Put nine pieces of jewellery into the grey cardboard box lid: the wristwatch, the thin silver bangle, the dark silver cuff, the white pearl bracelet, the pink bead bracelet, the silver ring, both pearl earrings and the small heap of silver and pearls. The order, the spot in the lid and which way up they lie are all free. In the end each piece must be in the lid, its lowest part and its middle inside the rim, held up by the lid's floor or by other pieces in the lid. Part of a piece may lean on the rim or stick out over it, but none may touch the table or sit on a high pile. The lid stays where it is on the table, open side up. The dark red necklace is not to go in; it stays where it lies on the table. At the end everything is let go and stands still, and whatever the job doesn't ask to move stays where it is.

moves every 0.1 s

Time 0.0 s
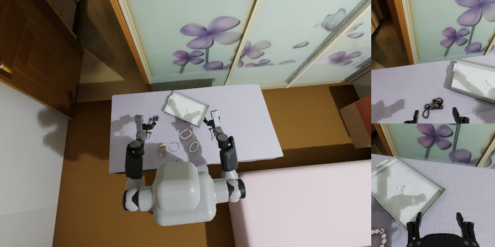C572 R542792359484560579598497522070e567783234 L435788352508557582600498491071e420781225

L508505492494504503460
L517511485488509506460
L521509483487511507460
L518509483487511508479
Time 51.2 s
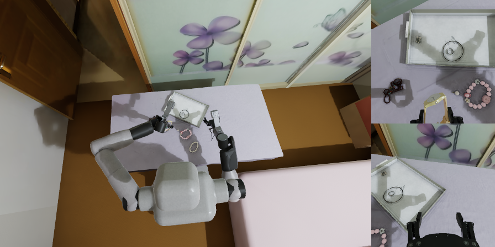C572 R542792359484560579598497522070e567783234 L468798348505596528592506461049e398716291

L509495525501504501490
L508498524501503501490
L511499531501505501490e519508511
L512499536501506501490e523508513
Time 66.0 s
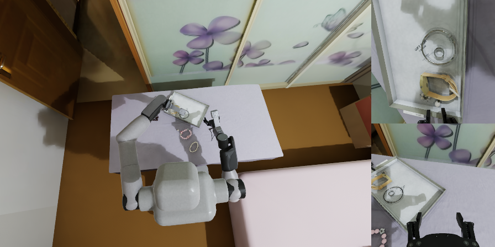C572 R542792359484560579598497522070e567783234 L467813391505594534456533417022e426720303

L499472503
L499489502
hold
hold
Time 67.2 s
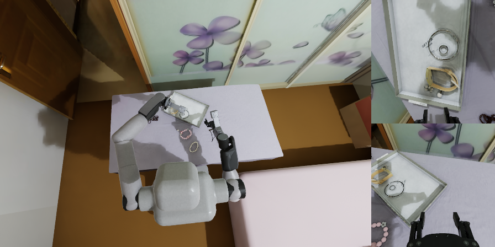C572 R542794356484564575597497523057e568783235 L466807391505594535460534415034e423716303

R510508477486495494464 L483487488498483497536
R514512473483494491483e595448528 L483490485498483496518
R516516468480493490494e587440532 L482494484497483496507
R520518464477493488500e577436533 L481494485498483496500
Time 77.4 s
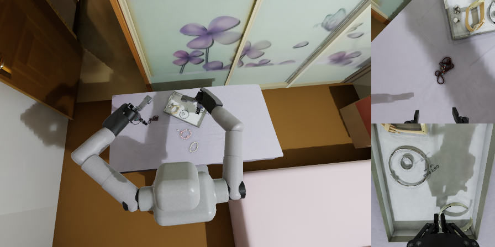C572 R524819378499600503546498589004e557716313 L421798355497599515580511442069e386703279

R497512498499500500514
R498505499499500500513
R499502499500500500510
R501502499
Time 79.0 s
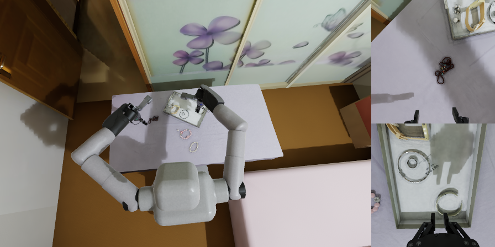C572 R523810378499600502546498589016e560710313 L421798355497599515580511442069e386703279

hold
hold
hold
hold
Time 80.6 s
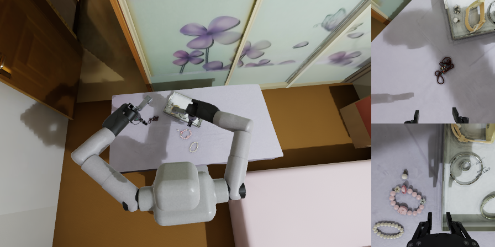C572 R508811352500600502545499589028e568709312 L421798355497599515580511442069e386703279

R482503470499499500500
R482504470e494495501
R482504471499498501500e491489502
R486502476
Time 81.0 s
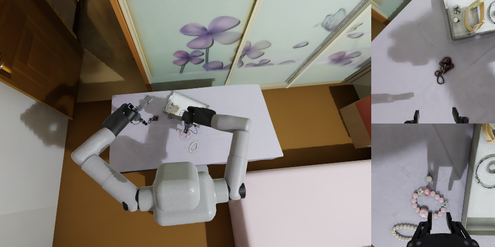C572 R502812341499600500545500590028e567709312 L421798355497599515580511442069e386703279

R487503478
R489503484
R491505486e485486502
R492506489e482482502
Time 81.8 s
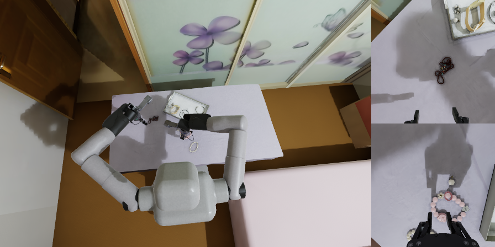C572 R495816330499600500544501590028e560705313 L421798355497599515580511442069e386703279

R496504494e487490501
R498502496500499499500
R498502497
R499501499
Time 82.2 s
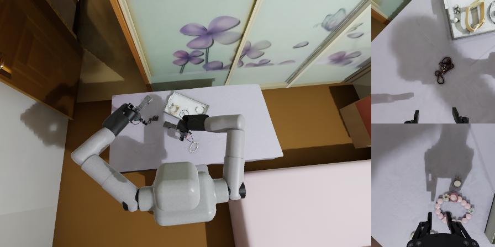C572 R495817328499600499543501590028e557703313 L421798355497599515580511442069e386703279

hold
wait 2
R497503500500497500500
R495504500500494500500
R497506500500496499500
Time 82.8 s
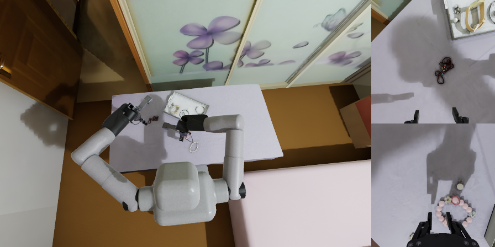C572 R493818328499600499539501592028e556704313 L421798355497599515580511442069e386703279

R499506500
R500509500
R500511501
R500509501
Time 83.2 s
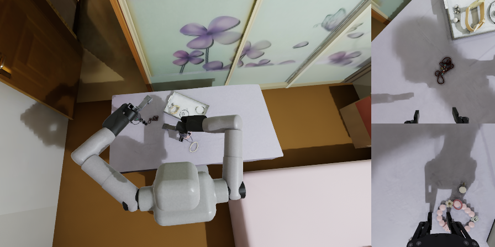C572 R493821328500600500538500592028e555706313 L421798355497599515580511442069e386703279

R500506500
R500504501500500500488
R500504501500500500488
R500503501500500500476
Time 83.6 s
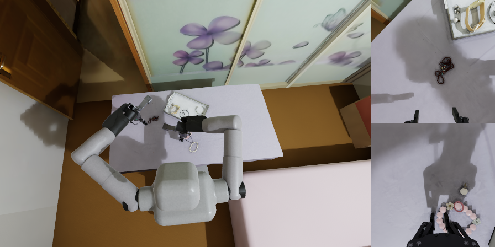C572 R493823328500600499538500592015e554707313 L421798355497599515580511442069e386703279

R500501500500500500482
R500500501500500500488
R500500501500500500488
R500500501500500500488
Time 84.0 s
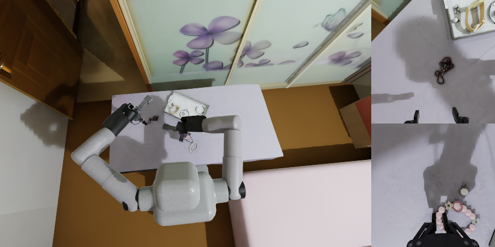C572 R493823328500600499538501592012e554707313 L421798355497599515580511442069e386703279

R500493500
R500486500
R500473502
R500464503
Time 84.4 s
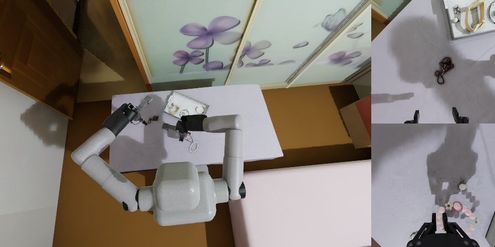C572 R493819328501600498538501592012e555704313 L421798355497599515580511442069e386703279

R499474503
R499490503
hold
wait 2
R501495515502505502490
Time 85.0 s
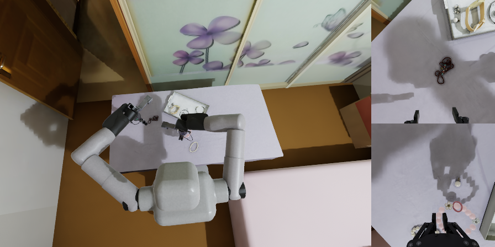C572 R493812329500600499539501592012e557700312 L421798355497599515580511442069e386703279

R502490529504510503490
R502488537505512504490
R502491538505511504490
R503494539505512503490
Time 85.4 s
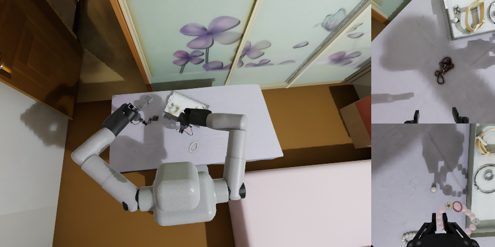C572 R494809343495600506553497585012e559700312 L421798355497599515580511442069e386703279

R503496539504512503490
R501499522502507502490
R501500522503507503490
R501500530504509503490
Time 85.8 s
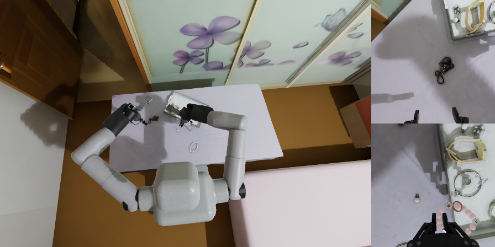C572 R495808352493599510561496579012e559701312 L421798355497599515580511442069e386703279

R503499538504512503490
R501500522502507502490
R501502522502507502490
R501503530503509503490
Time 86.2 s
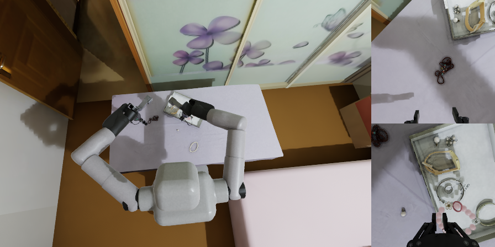C572 R496808366491598516573495569012e558704313 L421798355497599515580511442069e386703279

R502503537505511504490
R500502521503507502490
R501505520502507502490
R500508529503509503490
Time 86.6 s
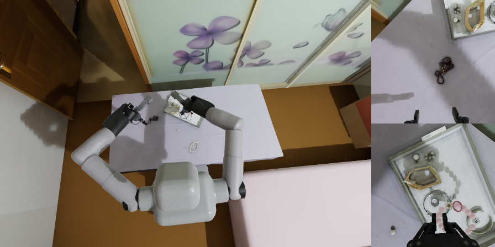C572 R497809377490597522581495559012e555708313 L421798355497599515580511442069e386703279

R502510535504512503490
R500516531503511503490
R501521529503509503490e485532500
R501523518502505502490e488529499
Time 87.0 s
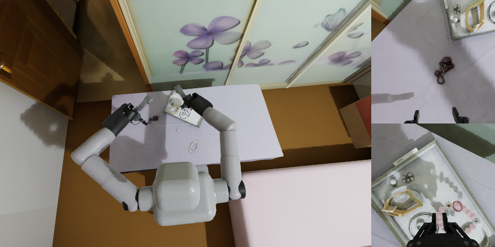C572 R498815390490595529588495547012e549717314 L421798355497599515580511442069e386703279

R499523505
R498513501500500500514
R499505500500500500513
R499500500500500500511
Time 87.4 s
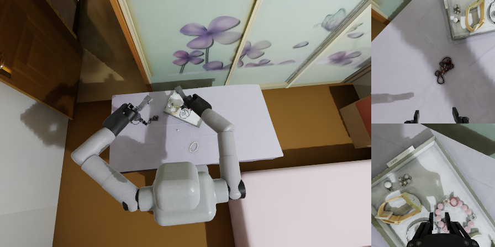C572 R497819391489595529588496547023e547721313 L421798355497599515580511442069e386703279

hold
hold
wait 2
R500492500
R500485500
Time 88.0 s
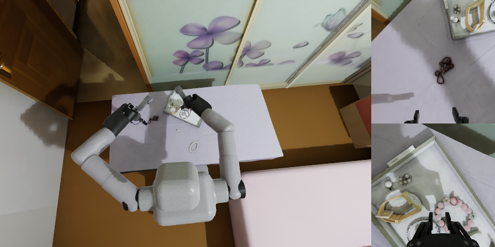C572 R497818390490595528588496546024e548720313 L421798355497599515580511442069e386703279

R500470502
R500462502
R499473503e510490500
R499489502e506499500
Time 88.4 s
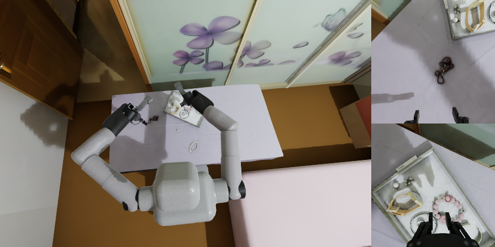C572 R498807391490595529588495547024e551715314 L421798355497599515580511442069e386703279

hold
R500501498
hold
hold
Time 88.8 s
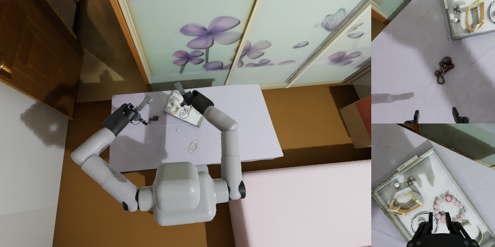C572 R497807391490595529588496546024e551715314 L421798355497599515580511442069e386703279

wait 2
R496502485497495498500
R492503471495491497500
R490502469495490497500
R492501470496490496500
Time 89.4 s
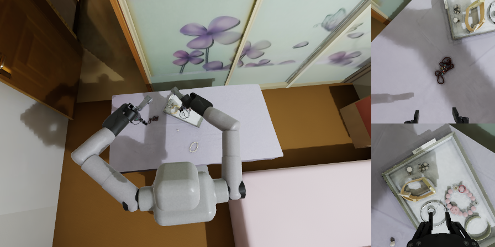C572 R494809380491597521582496557024e553714314 L421798355497599515580511442069e386703279

R491502468495489496500
R491502469495489497500
R491503470495490497500
R491504468495489496500
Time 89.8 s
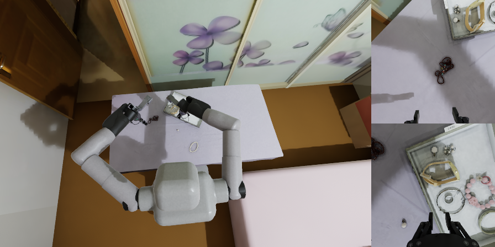C572 R491811367493599512573497569024e553712314 L421798355497599515580511442069e386703279

R490504469496489496500
R489505468495489497500
R491506470495490497500
R492505474496491497500e487490500
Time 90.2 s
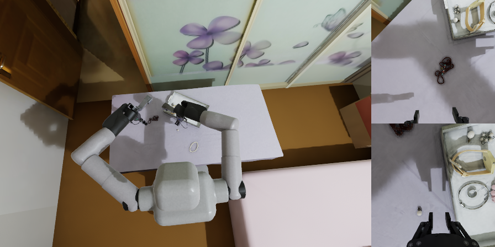C572 R487813354496600504562499578024e550711314 L421798355497599515580511442069e386703279

R494504482497493498500e487488499
R496504489499495498500
R497506491500497498500
R496507489
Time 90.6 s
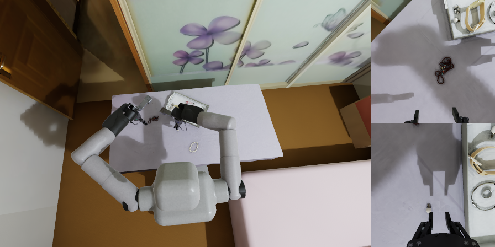C572 R486815349498600502557500582024e547709314 L421798355497599515580511442069e386703279

R497507490499498499500
R498505492
R498504494499498499500e493496499
R498505494e493496499
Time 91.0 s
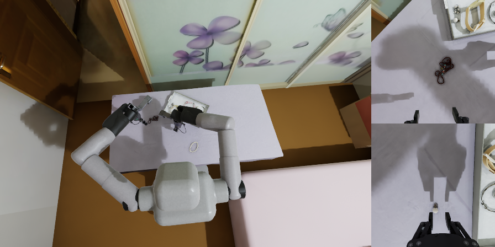C572 R485817345499600500556501583024e546709314 L421798355497599515580511442069e386703279

R498503496
R498503496500498500500
R498502498
R499501499
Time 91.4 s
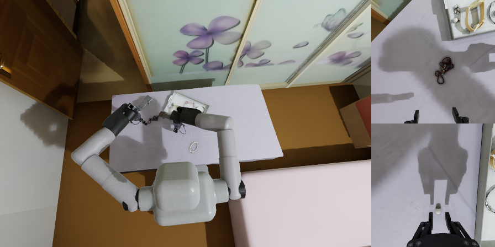C572 R484818344499600499554501584024e545709314 L421798355497599515580511442069e386703279

hold
hold
R499503501
R498506501
R499509501
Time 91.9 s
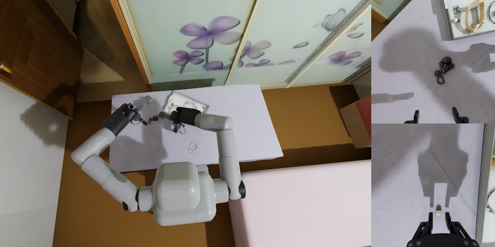C572 R484820344499600500554501584024e544710314 L421798355497599515580511442069e386703279

R500511500
R500509500
R499507500
R499505501500500500490
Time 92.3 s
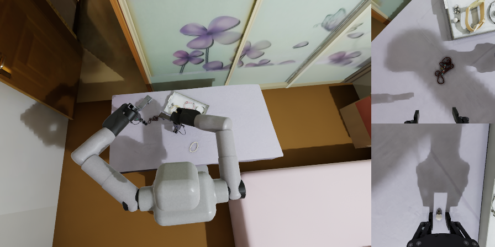C572 R484823344499600499554501584024e543712314 L421798355497599515580511442069e386703279

R500504500500500500490
R500502501500500500479
R500501501501500500484
R500500501501500500490
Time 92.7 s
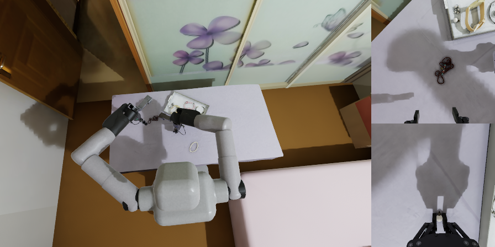C572 R484824344499600500554500584010e543712314 L421798355497599515580511442069e386703279

R500500499500500500490
R500500499500500500490
R500493500
R500486500
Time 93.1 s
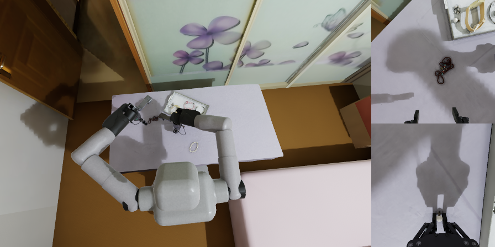C572 R484822343500600499554501584010e543711314 L421798355497599515580511442069e386703279

R500473503
R500464503
R499474504
R499490504
